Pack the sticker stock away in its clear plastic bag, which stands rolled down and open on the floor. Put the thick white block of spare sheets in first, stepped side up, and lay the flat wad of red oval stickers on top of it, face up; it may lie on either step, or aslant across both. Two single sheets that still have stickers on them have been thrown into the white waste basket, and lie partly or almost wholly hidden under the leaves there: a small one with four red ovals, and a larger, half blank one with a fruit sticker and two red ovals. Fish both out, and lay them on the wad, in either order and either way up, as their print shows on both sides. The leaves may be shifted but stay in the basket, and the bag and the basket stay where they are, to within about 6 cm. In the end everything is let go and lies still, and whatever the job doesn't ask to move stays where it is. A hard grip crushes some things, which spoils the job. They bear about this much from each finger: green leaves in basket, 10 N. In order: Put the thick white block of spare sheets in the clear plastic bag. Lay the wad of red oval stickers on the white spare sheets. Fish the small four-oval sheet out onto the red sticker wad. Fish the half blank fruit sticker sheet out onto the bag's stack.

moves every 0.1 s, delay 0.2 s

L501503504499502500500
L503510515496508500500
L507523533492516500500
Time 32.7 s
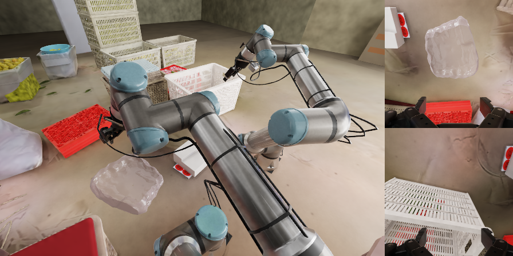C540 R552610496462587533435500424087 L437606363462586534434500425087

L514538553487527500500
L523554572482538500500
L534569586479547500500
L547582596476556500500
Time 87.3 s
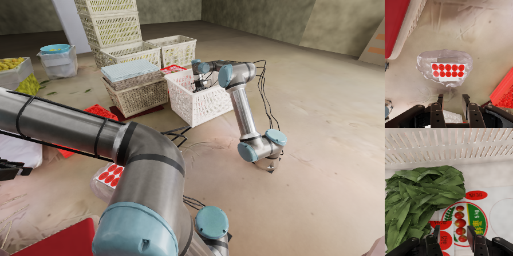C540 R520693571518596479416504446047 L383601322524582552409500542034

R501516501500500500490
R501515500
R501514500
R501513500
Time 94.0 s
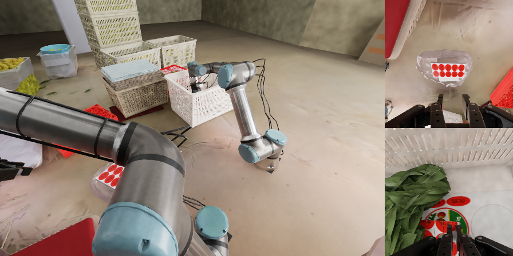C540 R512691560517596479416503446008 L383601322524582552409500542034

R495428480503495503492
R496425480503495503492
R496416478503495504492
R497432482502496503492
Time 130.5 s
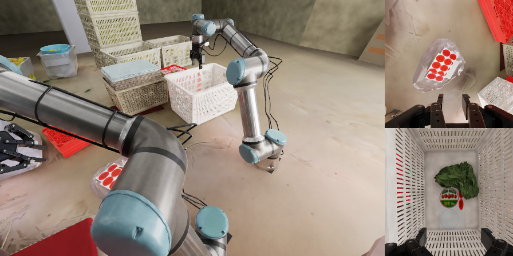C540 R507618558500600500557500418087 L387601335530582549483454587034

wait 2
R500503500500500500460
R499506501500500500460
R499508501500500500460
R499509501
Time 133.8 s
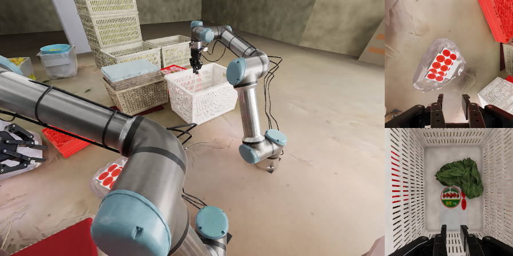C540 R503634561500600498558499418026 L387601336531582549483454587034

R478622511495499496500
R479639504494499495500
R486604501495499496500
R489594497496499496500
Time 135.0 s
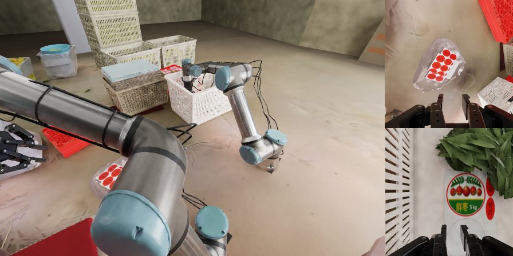C540 R493690564507599490559488420026 L387601336530582549483454587034

hold
hold
hold
hold
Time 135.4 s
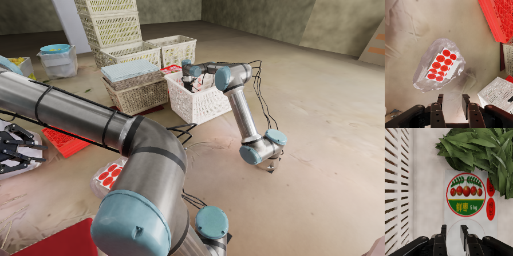C540 R493691564508599490559488420026 L387601335530582549483454587034

hold
R499518502
R498555504500501500500
R498574504
R499567503
R500549501
R501529500
R501515499
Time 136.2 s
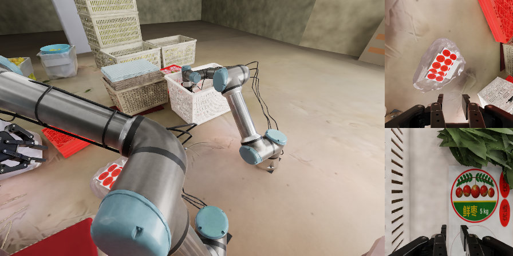C540 R493704565507599490558488420026 L387601335530582549483454587034

R501508499
R501505500
R500503500
hold
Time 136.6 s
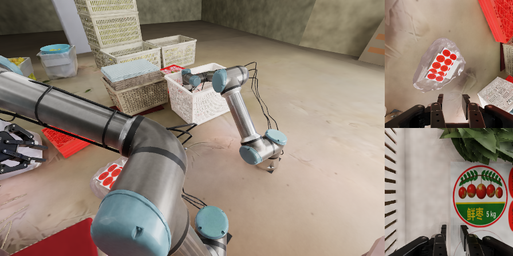C540 R493709565507599490558488420026 L387601335530582549483454587034

hold
hold
hold
hold
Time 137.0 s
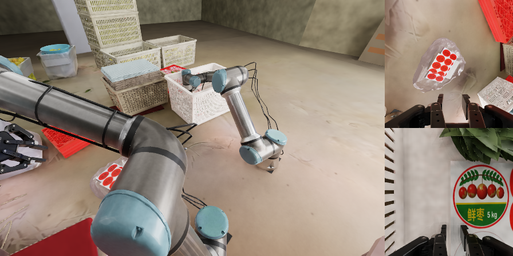C540 R493710565508599490558487420026 L387601335531582549483454587034

R500498500500500501473
R500499500500500500474
R500499500500500500473
hold
R500499500500500500486
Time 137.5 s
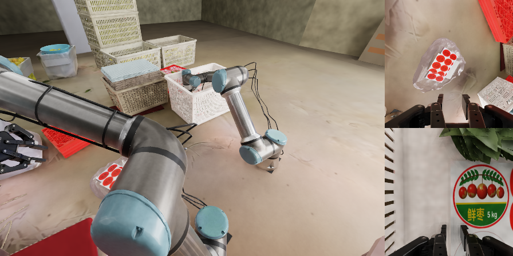C540 R493710565507599490558487419020 L387601335530582549483454587034

R500499500500500500492
R500499500500500500492
R500499500500500500492
hold
hold
hold
hold
hold
R500501500
R500502500
R500503500
R500500500
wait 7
R502489499
R503477498
R505465497
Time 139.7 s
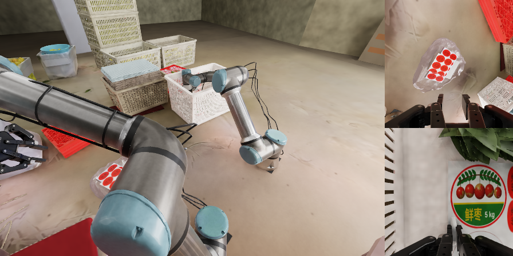C540 R493709565507599490558487419008 L387601335531582549483454587034

R507456496
R510448495501500501492
R512443495
R515436494503500502491
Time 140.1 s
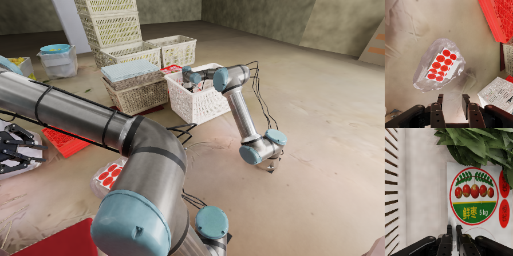C540 R494702564507599490558487420008 L387601335531582549483454587034

R517431492505500503491
R519428491506500504491
R521425490506500505491
R522423489506499505491
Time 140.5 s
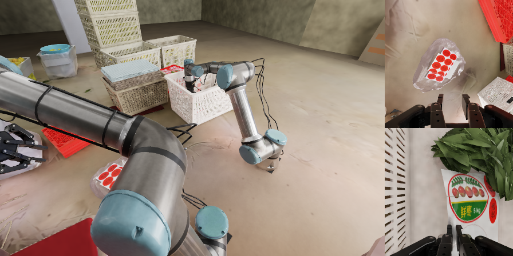C540 R497687563506600492558490419008 L387601335531582549483454587034

R523421488506499504491
R525419485505497503491
R527417483504496503491
R529415479502494502491
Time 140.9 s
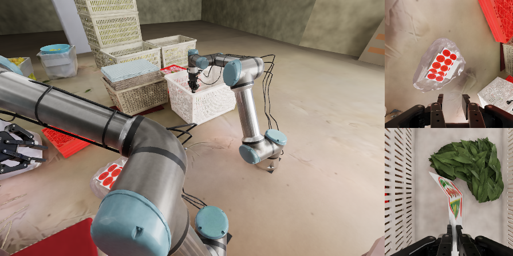C540 R502668561502600497559497419008 L387601335531582549483454587034

R523435483501495501491
R524433482501494501491
R525430481500493500491
R527423478500492500491
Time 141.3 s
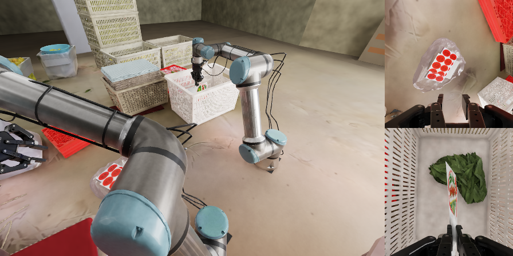C540 R508649557500600500562500422008 L387601335531582549483454587034

R530416476500491500491
R523435481500493500491
R524433480500493500491
R525431479500492500491
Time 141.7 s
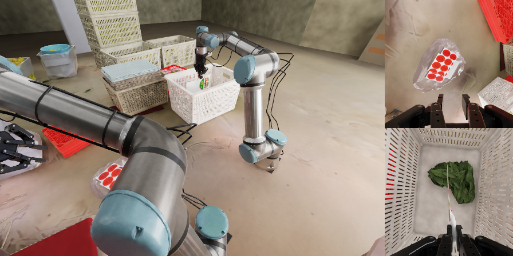C540 R515632552500600500567500426008 L387601335531582549483454587034

R527424476500491500491
R524420468501489501491
R521419462502487502491
R515438468502489502491
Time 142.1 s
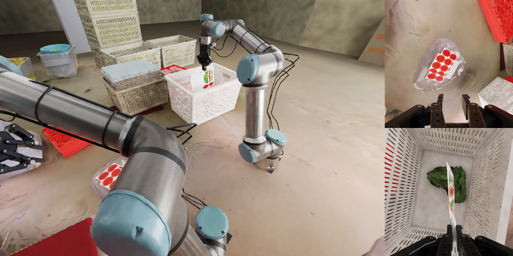C540 R521615547500600500572500430008 L387601335531582549483454587034

R508443461503487502491
R503446455504485503491
R496447445505481504491
R491447437506479505491
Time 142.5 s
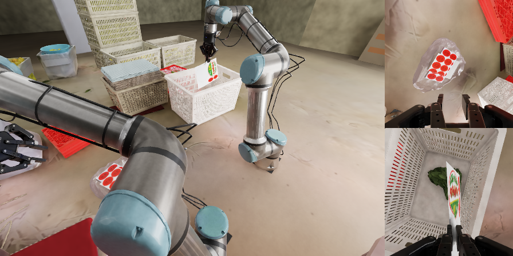C540 R525598539499600502578502438008 L387601335531582549483454587034

R487448432507477505491
R485450429507476505491
R485451427507476505491
R484452427507476506491
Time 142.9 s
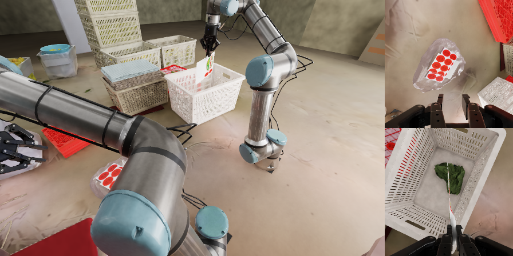C540 R523585525494600506587508452008 L387601335531582549483454587034

R484452427507476506491
R484451427507475506491
R488463444506481504491
R492475462504487503491
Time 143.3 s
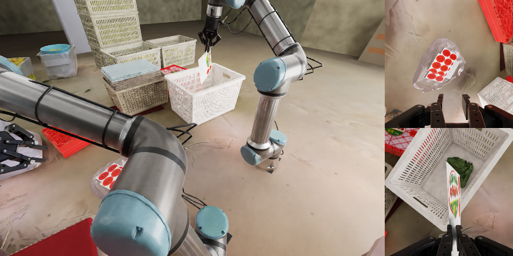C540 R519573507488599510595514471008 L387601335531582549483454587034

R495486478502493502491
R497493489501496501491
R498497495
R499499497
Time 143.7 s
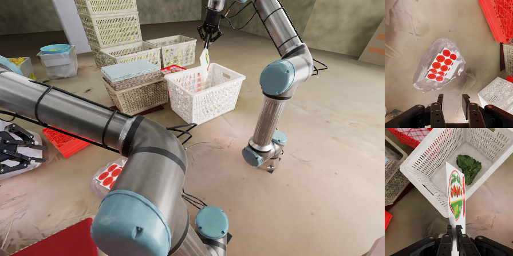C540 R517566496484598512597518484008 L387601335531582549483454587034

hold
hold
hold
hold
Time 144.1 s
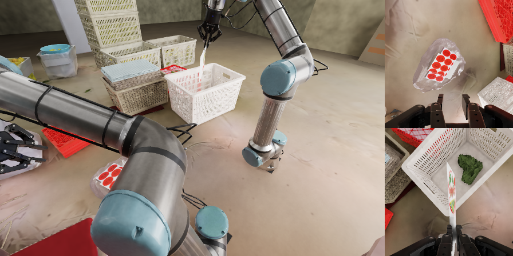C540 R517565495483598512597519485008 L387601335531582549483454587034

hold
hold
hold
R492504501500498500491
